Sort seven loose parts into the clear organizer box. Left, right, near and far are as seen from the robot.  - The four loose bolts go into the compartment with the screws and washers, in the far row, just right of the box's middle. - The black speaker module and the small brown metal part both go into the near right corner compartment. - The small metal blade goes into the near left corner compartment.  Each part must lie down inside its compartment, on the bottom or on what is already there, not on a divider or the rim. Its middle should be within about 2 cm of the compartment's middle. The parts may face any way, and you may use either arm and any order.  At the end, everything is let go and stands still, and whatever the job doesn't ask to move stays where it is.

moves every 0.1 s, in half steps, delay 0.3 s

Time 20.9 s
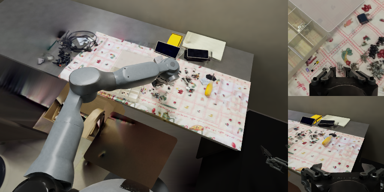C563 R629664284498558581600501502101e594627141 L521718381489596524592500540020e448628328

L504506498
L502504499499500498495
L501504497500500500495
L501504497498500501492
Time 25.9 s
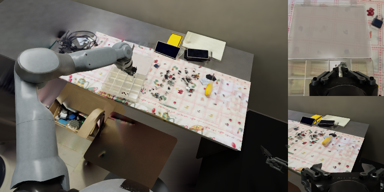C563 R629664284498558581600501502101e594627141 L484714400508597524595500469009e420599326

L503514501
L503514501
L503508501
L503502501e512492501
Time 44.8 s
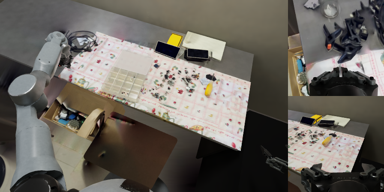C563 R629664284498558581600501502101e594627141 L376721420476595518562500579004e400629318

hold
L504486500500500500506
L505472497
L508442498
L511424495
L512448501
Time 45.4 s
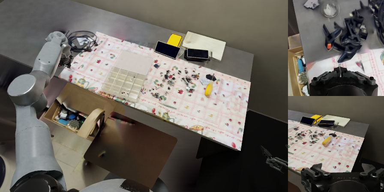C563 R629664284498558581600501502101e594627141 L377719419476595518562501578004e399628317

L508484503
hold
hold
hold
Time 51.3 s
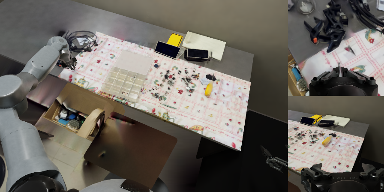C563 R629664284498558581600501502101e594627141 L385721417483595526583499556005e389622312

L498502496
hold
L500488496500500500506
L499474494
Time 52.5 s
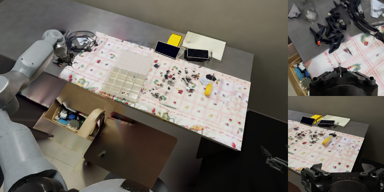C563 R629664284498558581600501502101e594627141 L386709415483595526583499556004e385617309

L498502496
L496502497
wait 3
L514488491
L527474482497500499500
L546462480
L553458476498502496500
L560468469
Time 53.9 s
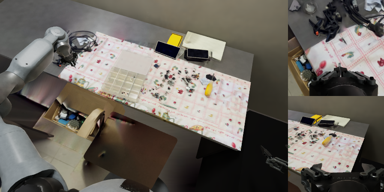C563 R629664284498558581600501502101e594627141 L398701407485596522583500556004e381614306

L568496465496504497500
L566496466e499510498
L566496466498504496500e500512500
L569500464498504496500
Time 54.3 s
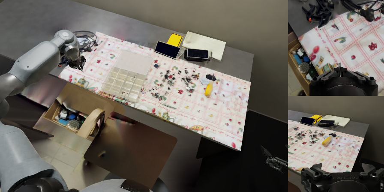C563 R629664284498558581600501502101e594627141 L410701399486597520583501555004e380614305

L565498464496502497500
L567500463
L568498465499504498500
L567498463498504496500
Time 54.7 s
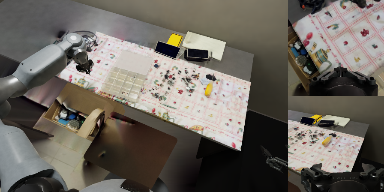C563 R629664284498558581600501502101e594627141 L423701392488598518584500555004e380615305

L567498463496504497500
L567502463
L569506464497504499500
L551524473
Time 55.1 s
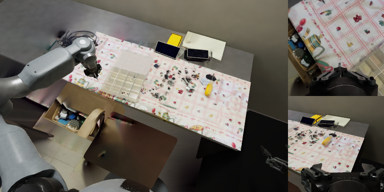C563 R629664284498558581600501502101e594627141 L435700384489598517584500554004e382616307

L536538483498502496500
L515530490
L505528497
L505528502
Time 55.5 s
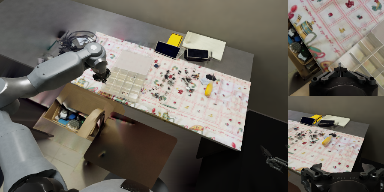C563 R629664284498558581600501502101e594627141 L446705379491598515585500552004e385618309

L502532499
L503516501
L503514501
L504514503
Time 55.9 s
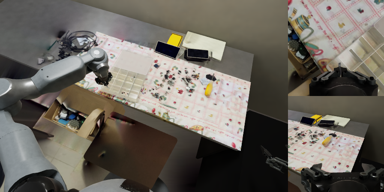C563 R629664284498558581600501502101e594627141 L446711378491599515585499552004e385620309

L500518500
L501516502
L503516501e507494505
L503514501e507494505
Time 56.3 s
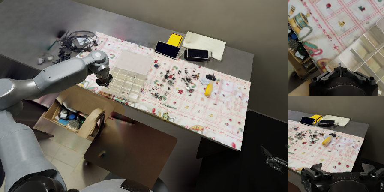C563 R629664284498558581600501502101e594627141 L446713378491599515585499552004e386620310

L501508502
L502504504
L503502501
hold
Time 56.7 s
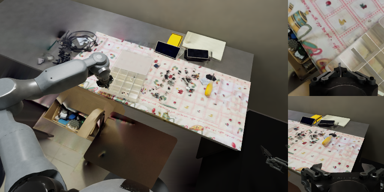C563 R629664284498558581600501502101e594627141 L446716378491599515585500552004e386620310

hold
R491506518498502501495 L503500501500500500514
R483512535497502499495 L503500501500500500506
R467514551496500500492 L503482501
R466518559496502502492e542460537 L501464502
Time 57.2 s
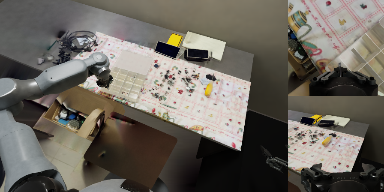C563 R630664285499558581600501500100e595626142 L446716378491599515585500552007e386620310

R463518562496500500492e545452543 L502442504
R465526557491500500492 L499432503503502501500
R464522559494502501492 L488432503512510503540
R464524558496502500492 L476436501521518506540
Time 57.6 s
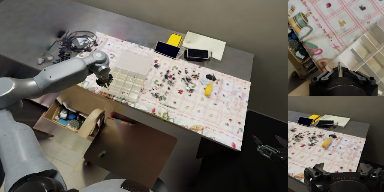C563 R624667296500560580600501498090e602622149 L446710378491599514585500552010e385618309

R464520559496500500492 L457450499521522507540
R465518561496502500492 L452462497521522507540
R470518561496502500492 L442470495521520507540
R469520560494502501492 L442474495521522507536
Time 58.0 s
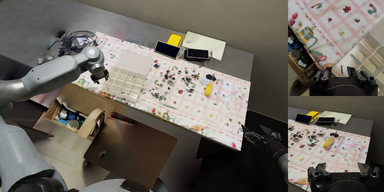C563 R618672309502564577600502496080e611617161 L441697379489596527590498543051e378615303

R472522558494504501492 L440474496521522507521
R471524559496502500492 L441474493521522507509
R472524558496502500492 L444474494521520507500
R472524558494504501492 L448478494521518507500
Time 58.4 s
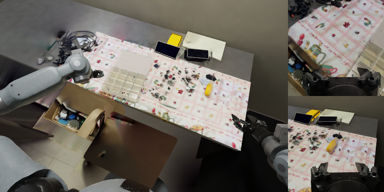C563 R611675321503566575600502494070e618613176 L427692379489589544596498528099e367614289

R472524558494504501492 L472488493511510504500
R472524558493502499492 L494500492
R475524559493504499492 L504500500
R474522561496504500492
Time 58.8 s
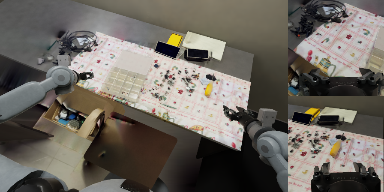C563 R605679334505569572600502491059e622609193 L417687379490582557599500517100e360614275

R474520561496504500492
R475520559496504500492
R474520561496504500492
R476522561496504500492
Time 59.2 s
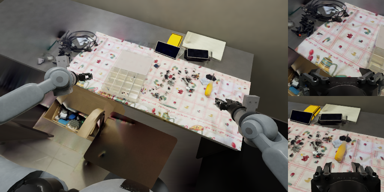C563 R599684346507572569599502489049e623606211 L417687378491582557599500516100e359614274

R475520563496504500492
R476520561496504500492
R475518563496504500492e472488580
R477520562496504500494e468488580
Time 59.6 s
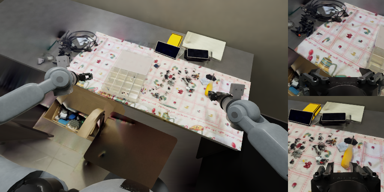C563 R593688358508574566599501486038e620606228 L417687378491582557599500516100e359614274

R480516563497504499500
R480518561496506500500
R478524560494504501500
R474522561496504500500
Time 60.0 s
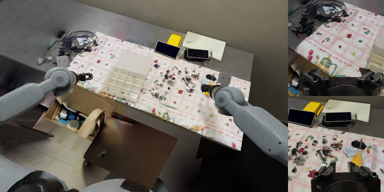C563 R587692371509576564599501484031e614605244 L417687378491582557599500516100e359614274

R478524560496506500500
R477528558496504500500e448506567
R481532558496504500500e445506565
R484534554495504498500
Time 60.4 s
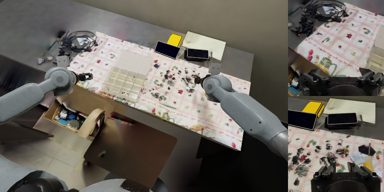C563 R580697383511579561598501482030e605607258 L417687378491582557599500516100e359614274

R493522532
R494524525497504499500
R493528528
R484530528496502502500
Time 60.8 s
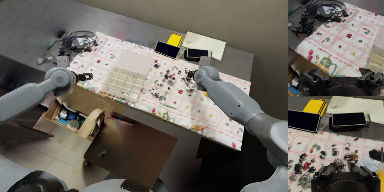C563 R576702393512580558598500480030e596609269 L417687378491582557599500516100e359614274

R495520518e473504522
R501514515e477500518
R500512513
R497512512
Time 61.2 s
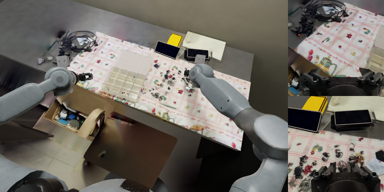C563 R573707398512582556598501478030e590612274 L417687378491582557599500516100e359614274

R496516511
R497516508
R497514508497502499500
R497514508
